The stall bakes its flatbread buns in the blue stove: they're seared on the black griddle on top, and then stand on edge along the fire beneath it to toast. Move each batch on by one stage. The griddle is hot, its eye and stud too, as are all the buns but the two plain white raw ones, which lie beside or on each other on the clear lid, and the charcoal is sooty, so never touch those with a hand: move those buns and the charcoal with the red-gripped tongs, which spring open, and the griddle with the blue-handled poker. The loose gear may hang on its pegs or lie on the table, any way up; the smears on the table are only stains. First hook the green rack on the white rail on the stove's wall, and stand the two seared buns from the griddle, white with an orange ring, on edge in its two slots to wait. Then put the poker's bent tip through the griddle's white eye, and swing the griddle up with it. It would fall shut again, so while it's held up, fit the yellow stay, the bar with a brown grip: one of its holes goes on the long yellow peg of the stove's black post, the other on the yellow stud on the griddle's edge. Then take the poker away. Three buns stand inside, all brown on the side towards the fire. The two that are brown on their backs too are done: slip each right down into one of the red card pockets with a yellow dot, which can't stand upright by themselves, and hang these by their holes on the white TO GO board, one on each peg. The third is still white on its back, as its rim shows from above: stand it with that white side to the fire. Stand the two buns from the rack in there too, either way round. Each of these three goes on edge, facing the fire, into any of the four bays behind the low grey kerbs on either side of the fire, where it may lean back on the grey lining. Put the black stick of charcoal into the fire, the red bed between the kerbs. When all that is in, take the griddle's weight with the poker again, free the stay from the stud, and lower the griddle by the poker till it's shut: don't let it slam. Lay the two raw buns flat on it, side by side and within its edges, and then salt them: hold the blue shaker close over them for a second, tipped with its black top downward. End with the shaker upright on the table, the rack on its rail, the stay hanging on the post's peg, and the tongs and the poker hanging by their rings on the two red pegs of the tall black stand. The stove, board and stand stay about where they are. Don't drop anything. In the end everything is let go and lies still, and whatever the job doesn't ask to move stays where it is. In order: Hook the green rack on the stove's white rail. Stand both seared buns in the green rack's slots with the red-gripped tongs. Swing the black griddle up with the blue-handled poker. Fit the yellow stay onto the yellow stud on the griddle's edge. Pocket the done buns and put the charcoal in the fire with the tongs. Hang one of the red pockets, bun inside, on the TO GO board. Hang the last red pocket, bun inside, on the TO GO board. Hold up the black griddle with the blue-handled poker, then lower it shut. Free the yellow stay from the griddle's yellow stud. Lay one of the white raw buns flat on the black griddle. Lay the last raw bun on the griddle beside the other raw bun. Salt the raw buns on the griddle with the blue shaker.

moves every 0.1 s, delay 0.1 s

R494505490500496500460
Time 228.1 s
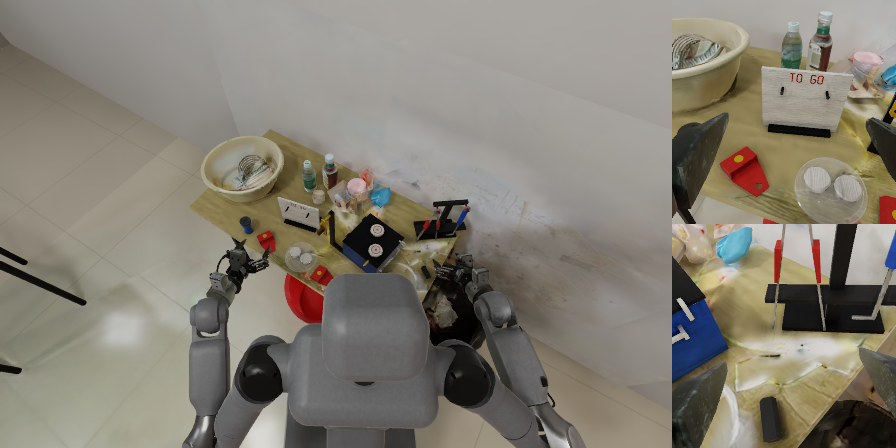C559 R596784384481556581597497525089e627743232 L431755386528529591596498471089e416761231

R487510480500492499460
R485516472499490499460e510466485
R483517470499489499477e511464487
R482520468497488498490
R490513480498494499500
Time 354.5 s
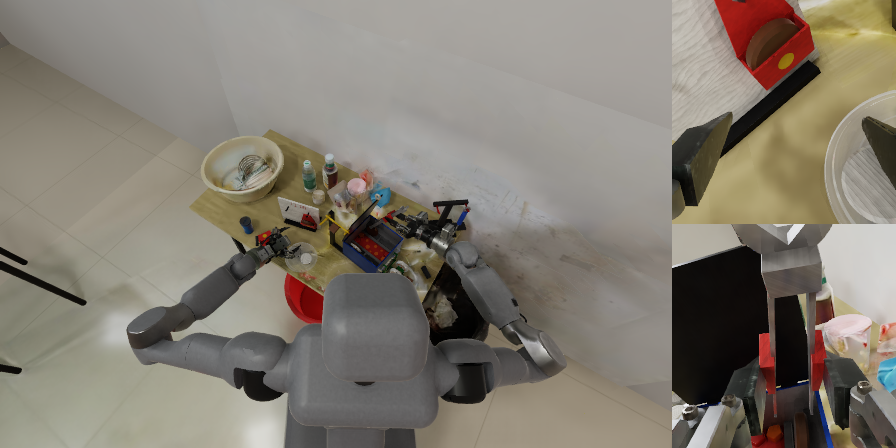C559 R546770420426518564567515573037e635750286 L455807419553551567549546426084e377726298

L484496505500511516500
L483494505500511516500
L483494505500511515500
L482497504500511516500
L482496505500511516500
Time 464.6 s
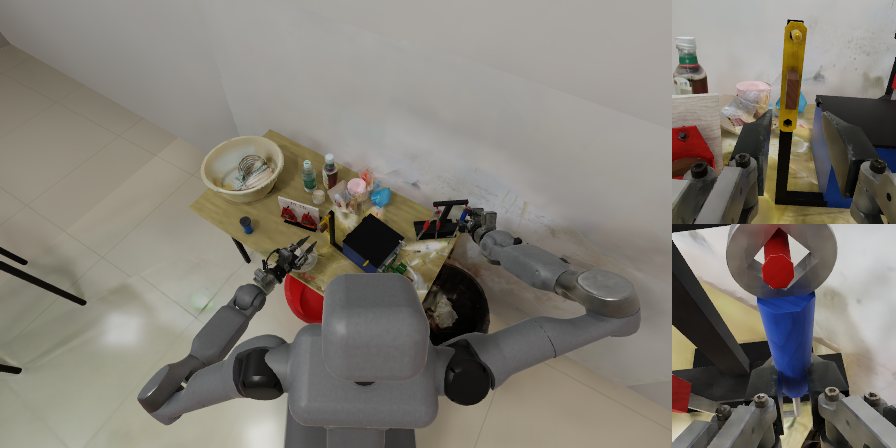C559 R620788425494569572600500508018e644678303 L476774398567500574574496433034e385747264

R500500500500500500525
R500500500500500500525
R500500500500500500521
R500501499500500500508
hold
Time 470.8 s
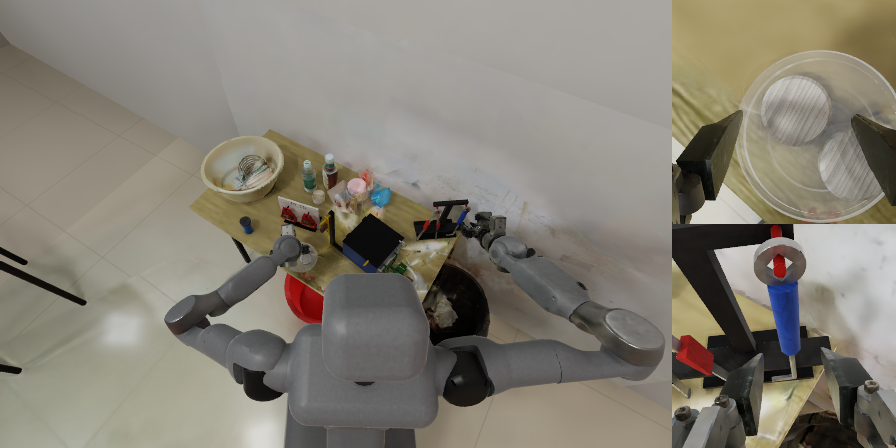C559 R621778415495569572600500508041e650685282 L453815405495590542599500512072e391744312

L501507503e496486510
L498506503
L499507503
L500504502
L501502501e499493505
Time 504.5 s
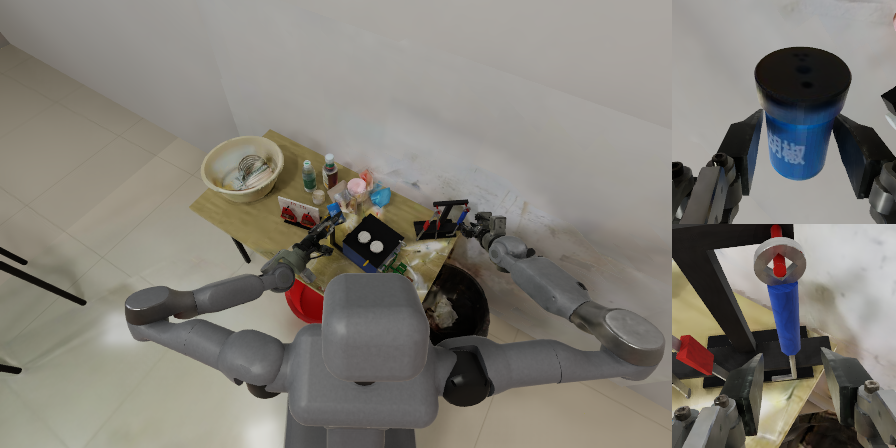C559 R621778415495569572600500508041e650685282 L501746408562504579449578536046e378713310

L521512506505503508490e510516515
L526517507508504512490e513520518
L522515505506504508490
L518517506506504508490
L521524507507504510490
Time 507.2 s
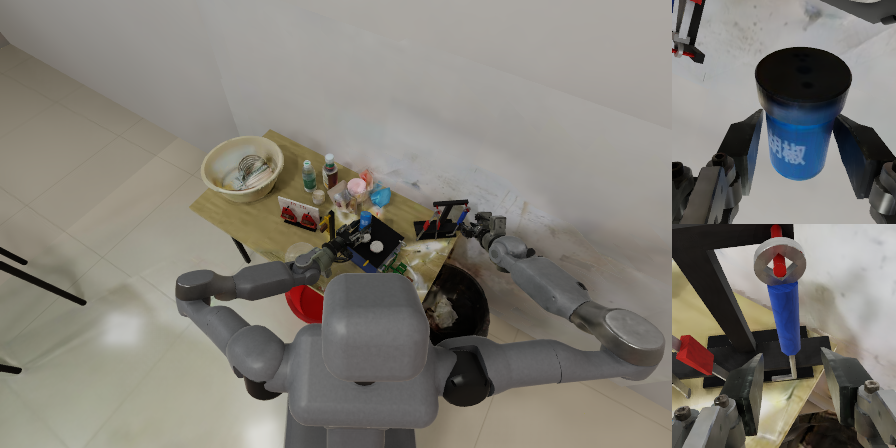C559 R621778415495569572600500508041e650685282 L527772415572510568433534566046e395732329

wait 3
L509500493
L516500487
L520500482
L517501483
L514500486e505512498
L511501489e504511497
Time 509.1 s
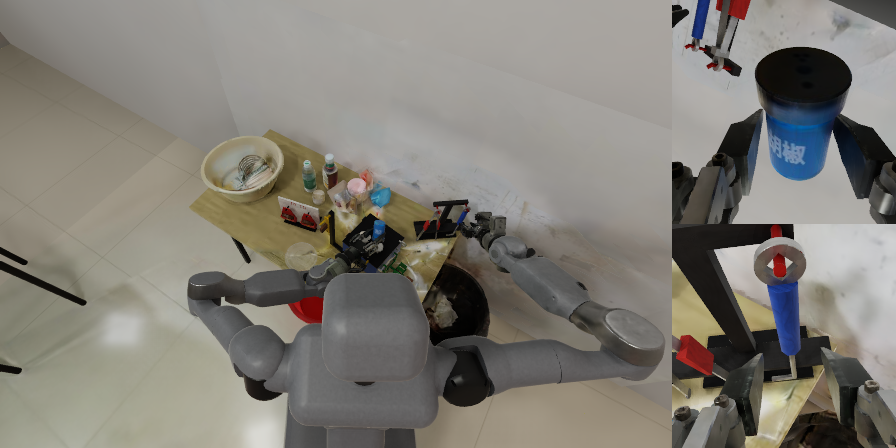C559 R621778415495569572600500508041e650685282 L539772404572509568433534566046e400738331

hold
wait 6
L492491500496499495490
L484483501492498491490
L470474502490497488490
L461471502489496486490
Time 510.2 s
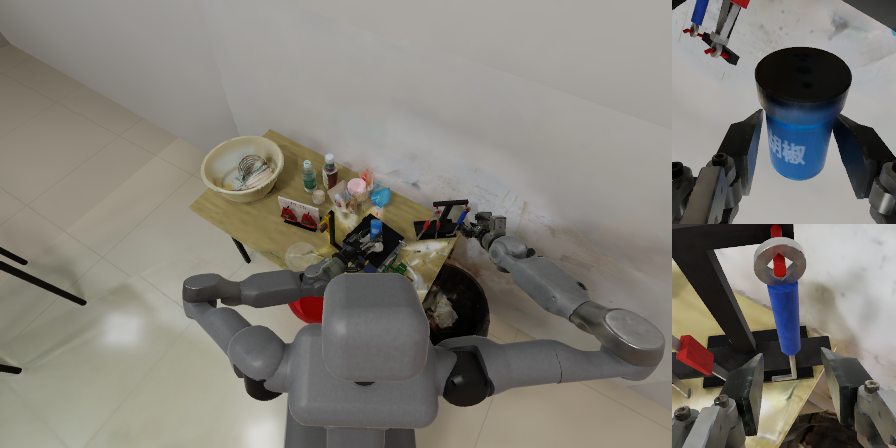C559 R621778415495569572600500508041e650685282 L534768404572509569435545562046e396737328

L461473502490496488490
L466477501492498490490
L469478500493498491490e480489471
L479487502496498495490e488496480
L480486501495498494490
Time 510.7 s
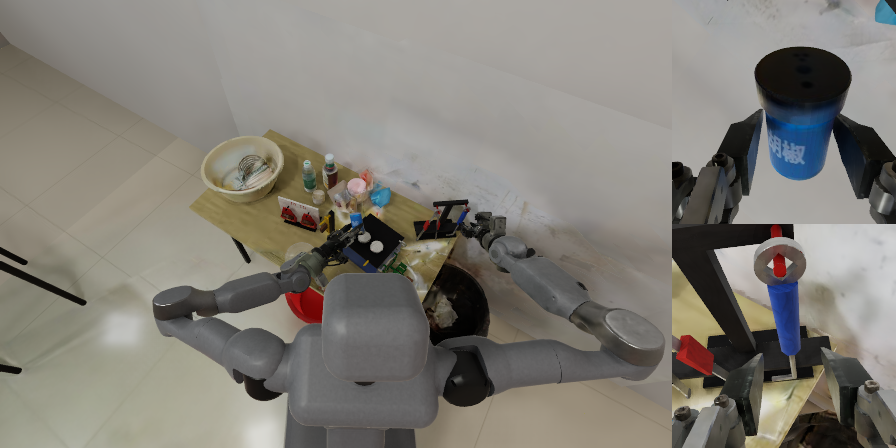C559 R621778415495569572600500508041e650685282 L517757405570508571443566549046e384729315

L473485501493498492490
L465481502493497492490
L479488501496498495490
L479487501495498494490
L472487501492498491490
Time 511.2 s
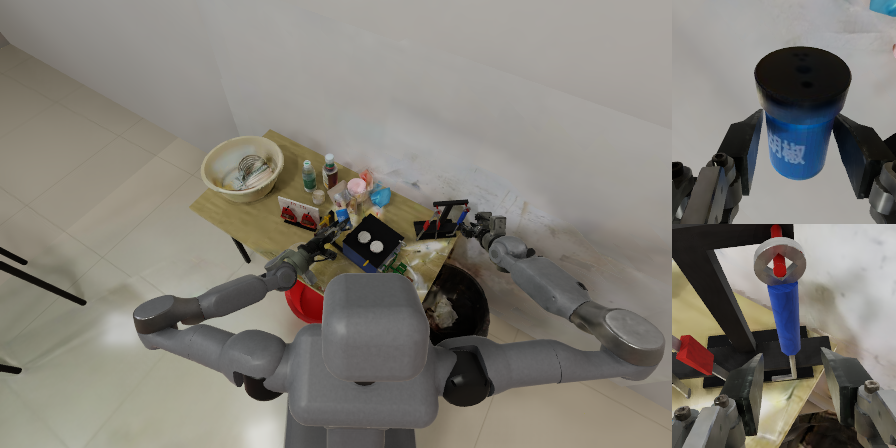C559 R621778415495569572600500508042e650685282 L505751405568508572450577539046e378723305

L466485504493497492490
L468488503492496491490
L466488503491496490490
L473491503493497492490
L471492505493496491490
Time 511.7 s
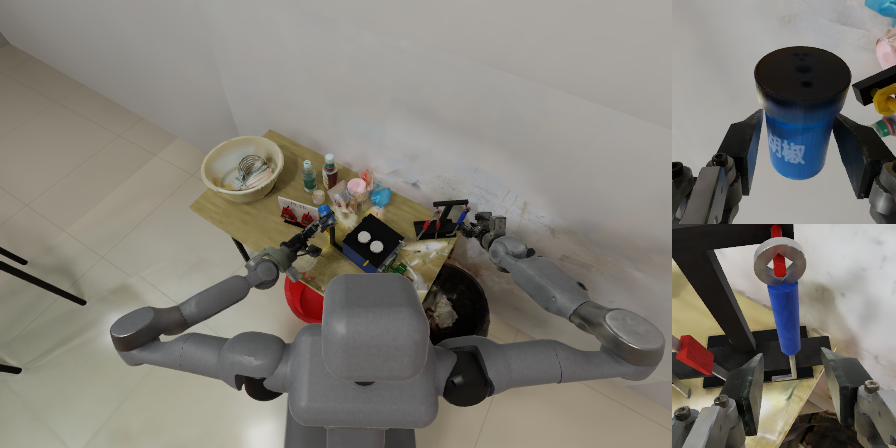C559 R621778415495569572600500508041e650685282 L490746406566509575462590522046e373715295

L467494505490496489490
L473497505493496494490
L474498506493496493490
L470499506490495488490
L463502509489493487490
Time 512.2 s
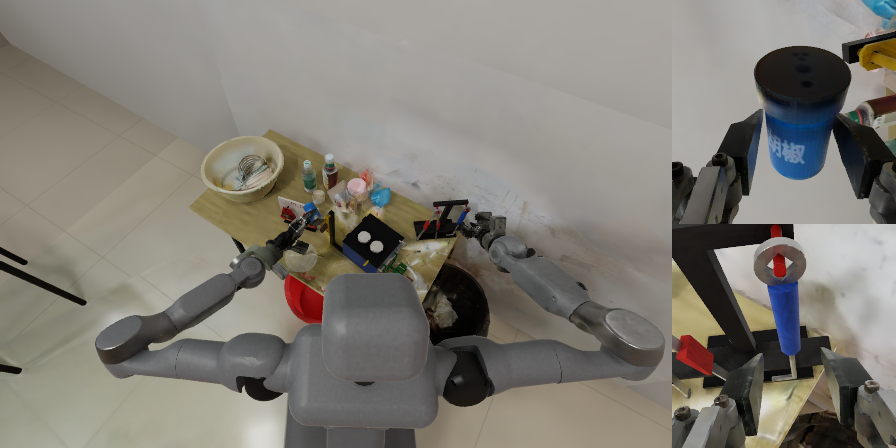C559 R621778415495569572600500508041e650685282 L477745408563511577478597504046e371708287

L465506508488494487490
L467508509488494488490
L466510510489493488490
L468512510489494487490
L467515510489494487490
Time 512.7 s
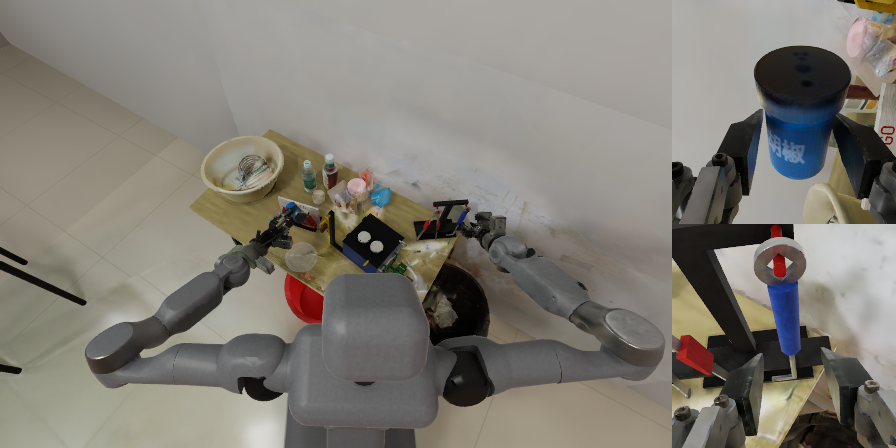C559 R621778415495569572600500508042e650685282 L462749412557514581502598481046e370704282

L466517511488493487490
L467519511488493487490
L467520511489493488490
L467522511488493488490
L479514507493495493490
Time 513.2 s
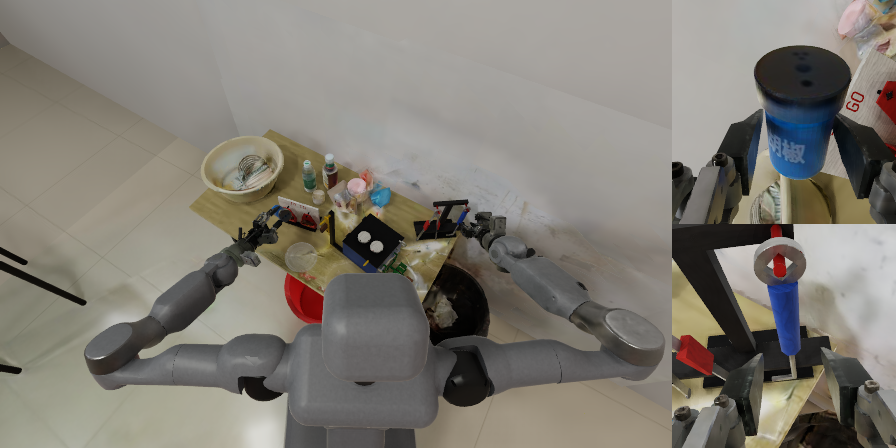C559 R621778415495569572600500508041e650685282 L447758418552519583528588462046e370704282

L479514508494495493490
L476519509491495489490
L478516508493496492490
L478515508494495493490
L476520510492494489490
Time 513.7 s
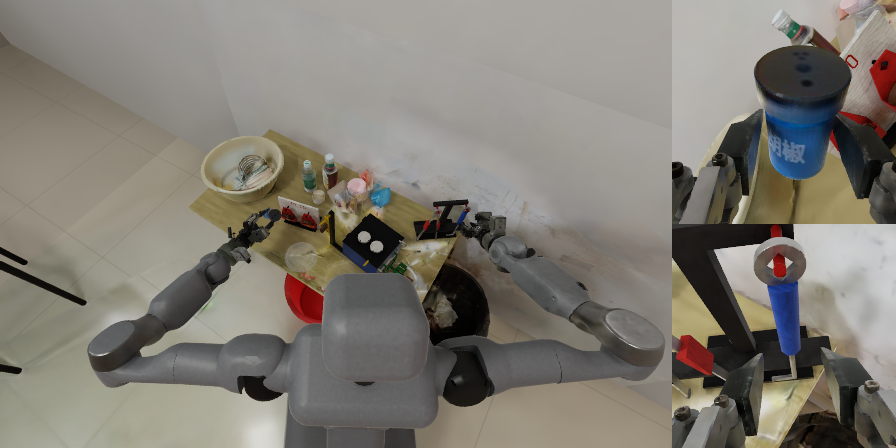C559 R621778415495569572600500508041e650685282 L437766421549523584544576453046e371706283

L479518508493496492490
L477519509493496493490e501511502
L475520511492494490490e502514504
L477517509494494492490
L477518509494495492490
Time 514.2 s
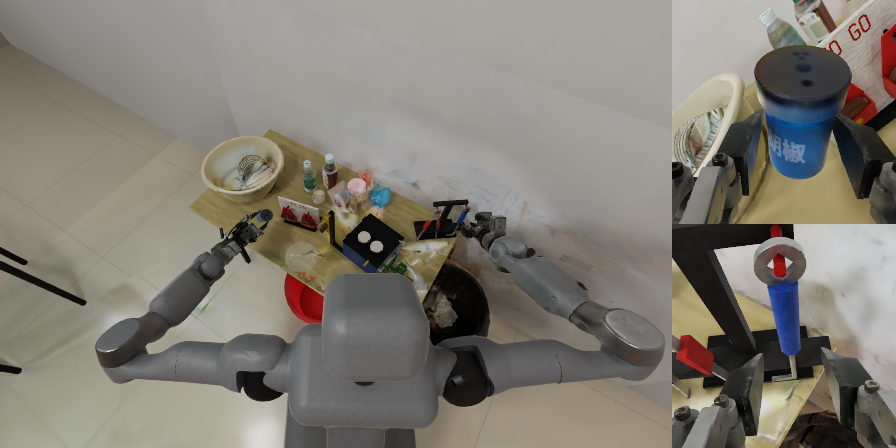C559 R621778415495569572600500508042e650685282 L427776425546528584560560447046e371711286

L476521511493495489490
L476520510494495491490
L475520510493494492490
L474523511492494490490
L477519509494495492490
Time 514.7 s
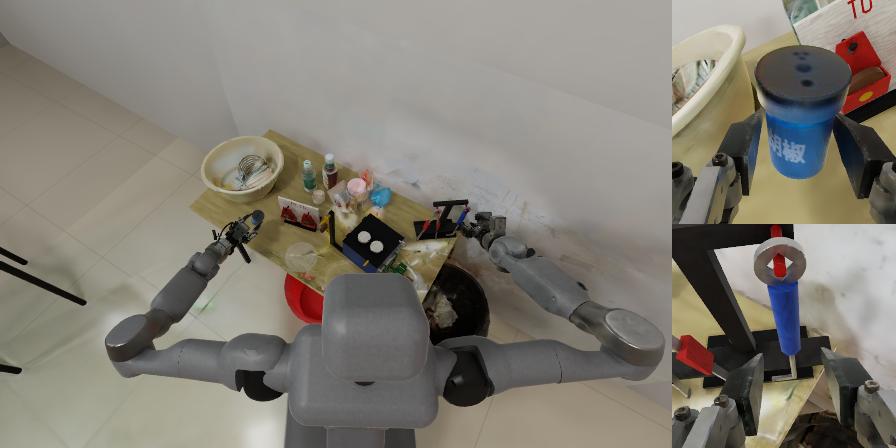C559 R621778415495569572600500508042e650685282 L418787430545531584573541446046e373716290

L476519509494494492490
L475523511492494489490
L479519509494495491490
L478516508495495493490
L481516507495495492490
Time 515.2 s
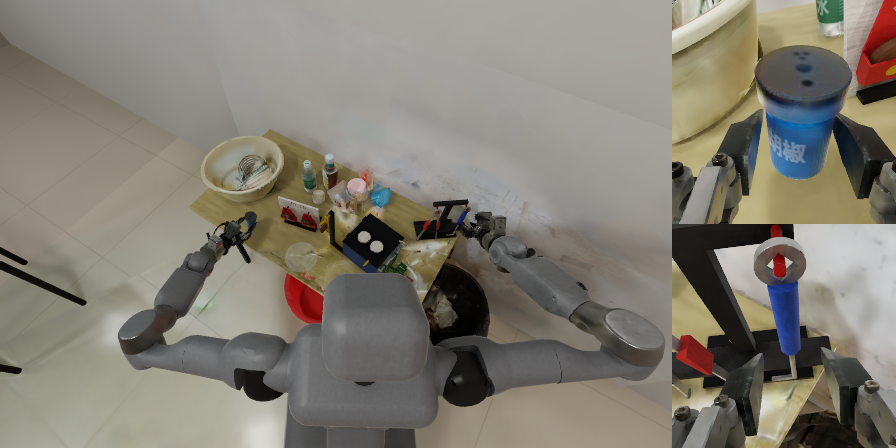C559 R621778415495569572600500508042e650685282 L409798434544535583583521448046e375723294

L483516507495495493490
L485512506496496495490
L488509505498497495490e505513502
L491507504498497496490e504512501
L492507503498497496490
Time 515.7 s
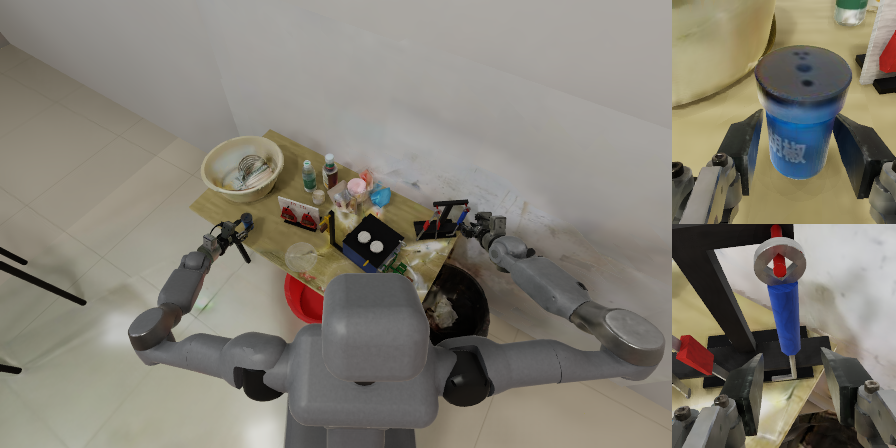C559 R621778415495569572600500508042e650685282 L404805436543537583587508451046e377728297

L493504503499498497490
L493505503499498497490
L493505502498497497490
L494505502498497497490
L496502502
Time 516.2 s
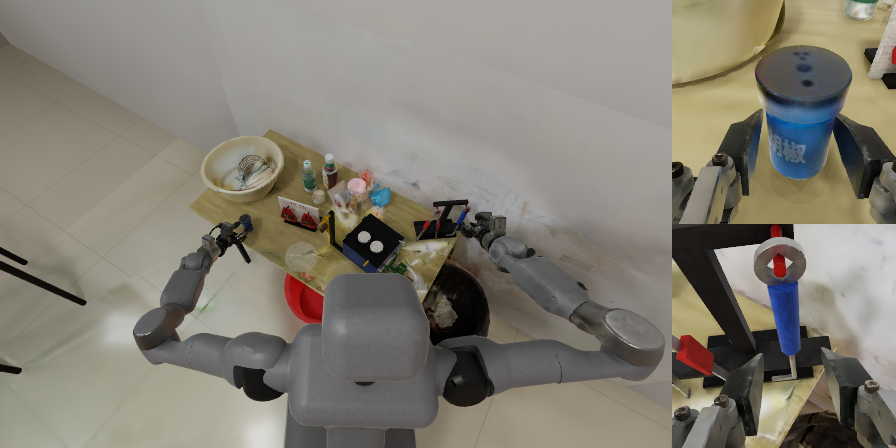C559 R621778415495569572600500508042e650685282 L402809437542537583589501454046e379731298

L497500502
L497498502
L497498501
L497497501
L497497502
L497497502
L497497502
L498497502
L498497502
L498498501
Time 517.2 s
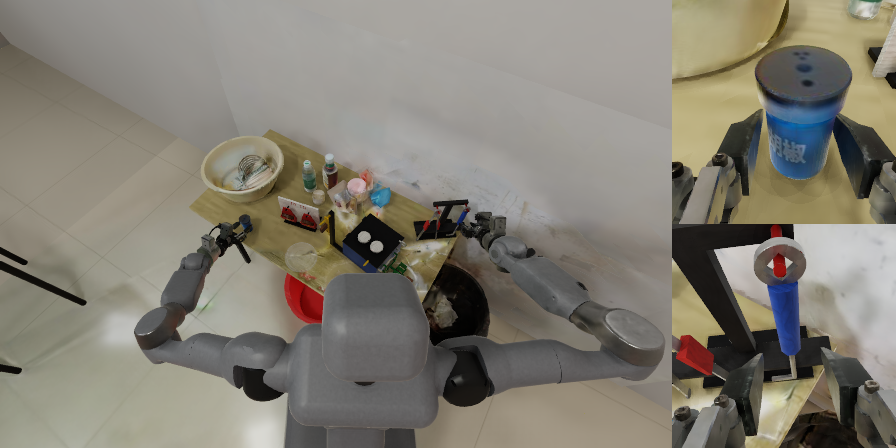C559 R621778415495569572600500508042e650685282 L401809437542537583589500455046e379732299

hold
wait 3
L500504500
L500507500
L501509499
L501510499
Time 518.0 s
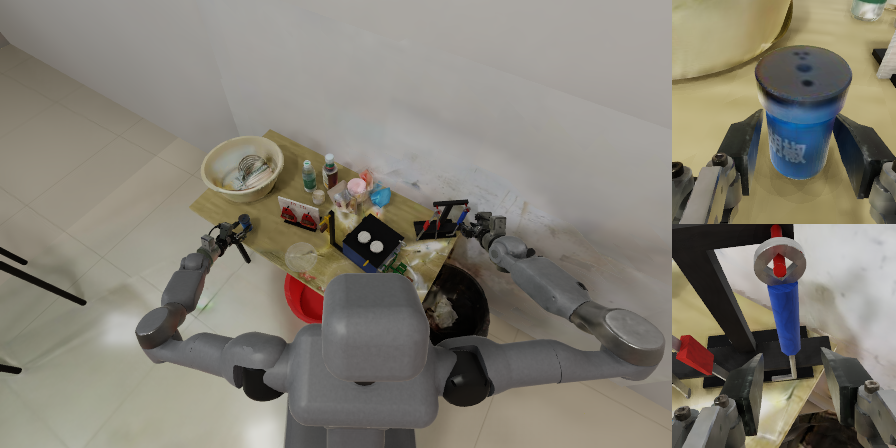C559 R621778415495569572600500508042e650685282 L401810438541537583590500456046e379733299

L501510499
L502511499
L502508498
L501506498
L501503499
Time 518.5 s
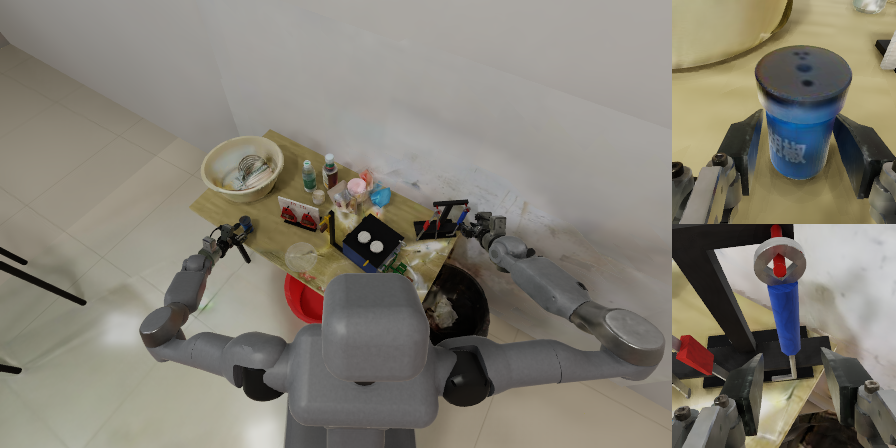C559 R621778415495569572600500508042e650685282 L401813438541537583590500456046e381734300

L502503499
L502502499
L502502499
L502502499
L502502499
L502502499
L502502499
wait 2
L500500500500500500526
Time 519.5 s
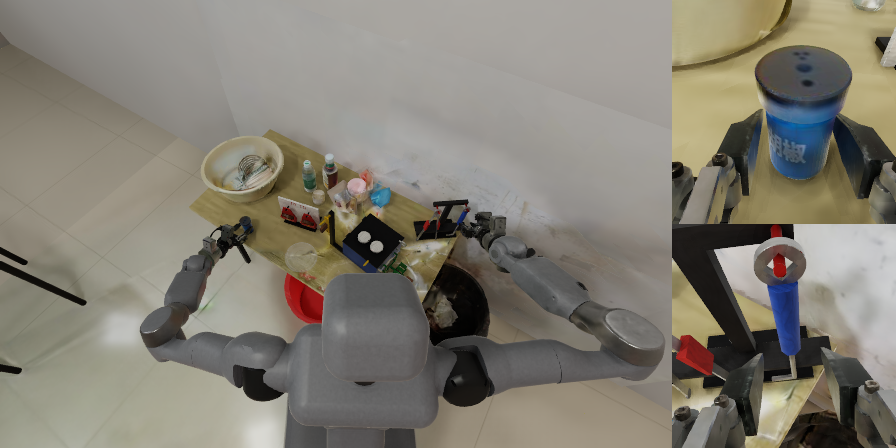C559 R621778415495569572600500508042e650685282 L401814437541537583590500456046e381735300

L500500500500500500526
L500500500500500500521
L500500500500500500507
hold
hold
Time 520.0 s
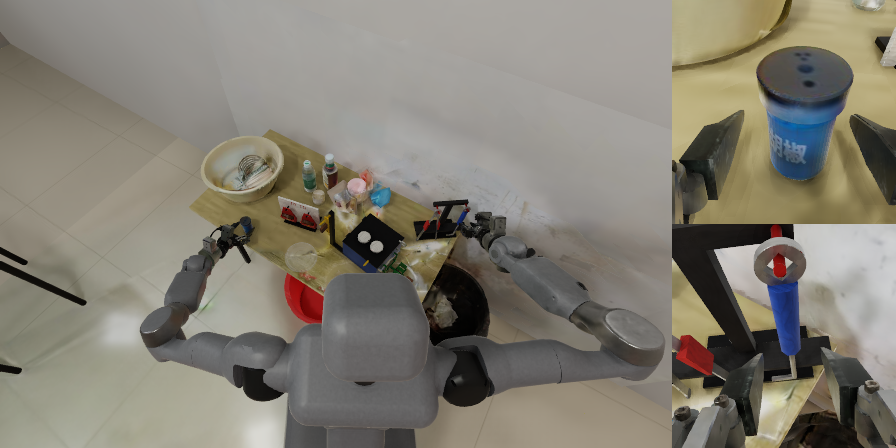C559 R621778415495569572600500508042e650685282 L401814437541537583590500455070e380734300

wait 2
L497495493
L494491487
L489485481
L488482478
L489480476
L489479476
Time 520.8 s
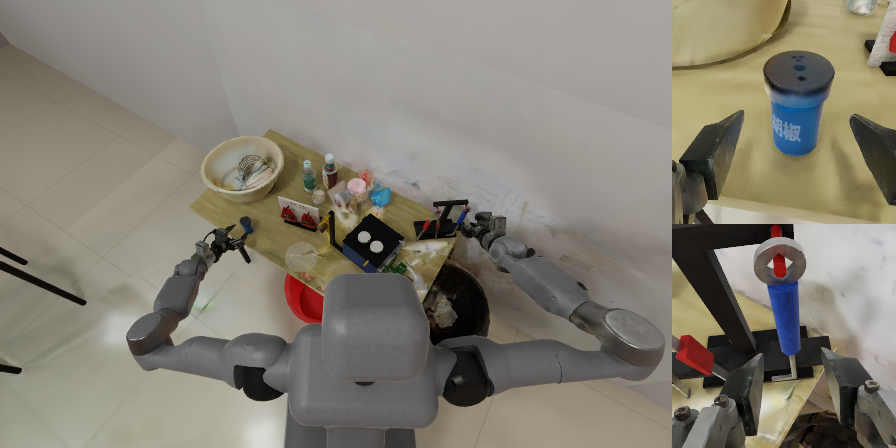C559 R621778415495569572600500508042e650685282 L397808429541537583590500455070e376727294

L492481480
L493484484
L498492492
L499497497
hold
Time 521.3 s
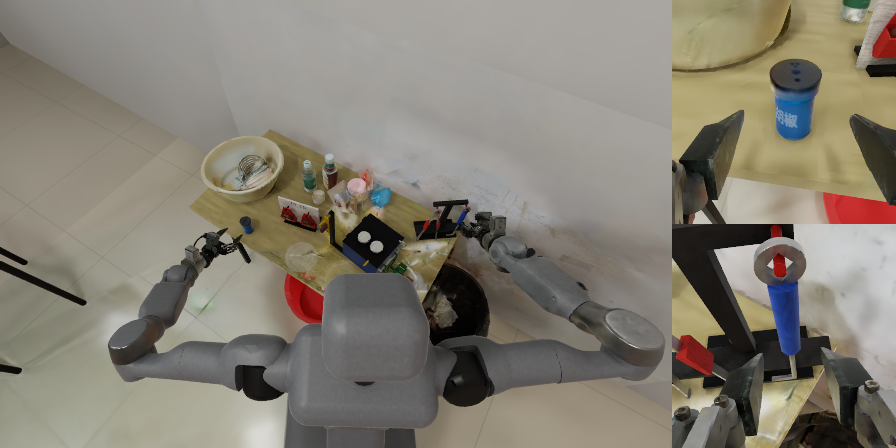C559 R621778415495569572600500508042e650685282 L393801422541537583590500455070e373719287

hold
hold
hold
hold
hold
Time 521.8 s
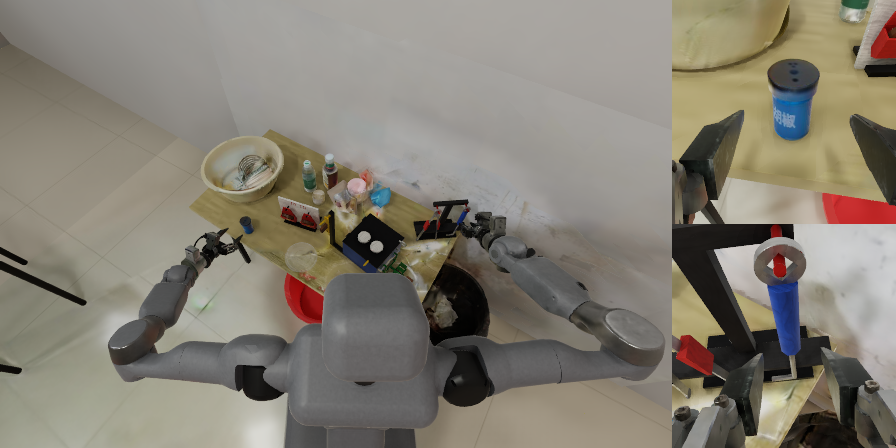C559 R621778415495569572600500508042e650685282 L393801422542537583589500455070e373719287

hold
hold
hold
hold
hold
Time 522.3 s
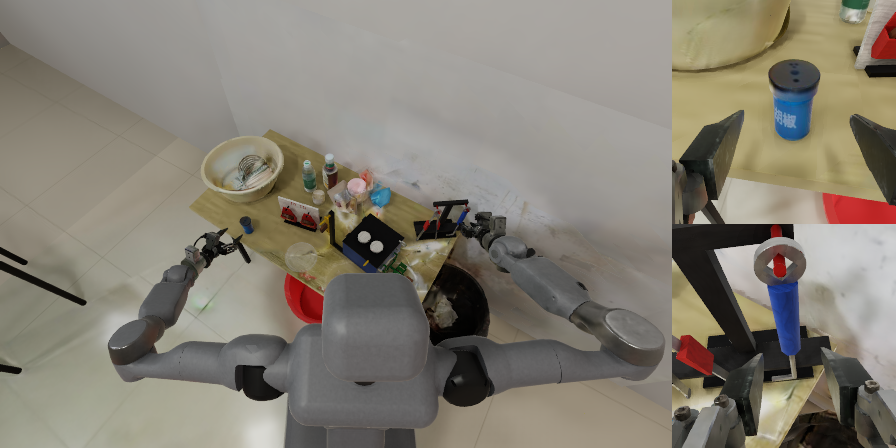C559 R621778415495569572600500508042e650685282 L393801422541537583590500455070e373718287

hold
hold
hold
hold
hold
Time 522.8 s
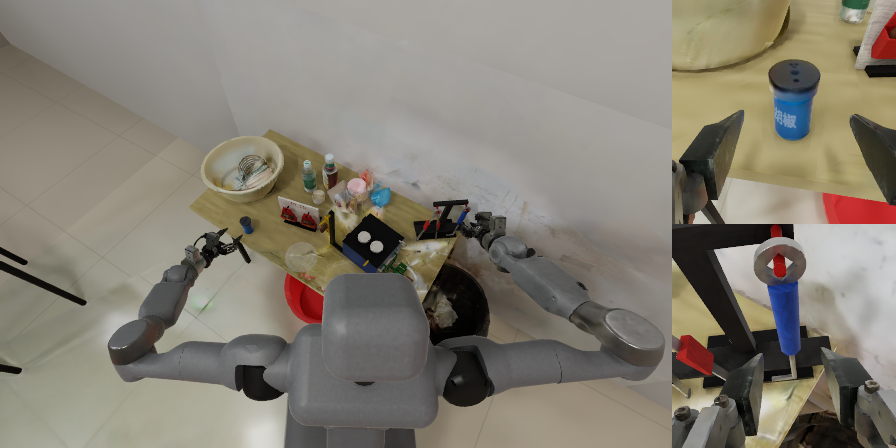C559 R621778415495569572600500508042e650685282 L393801422541537583590500455070e373718287

done
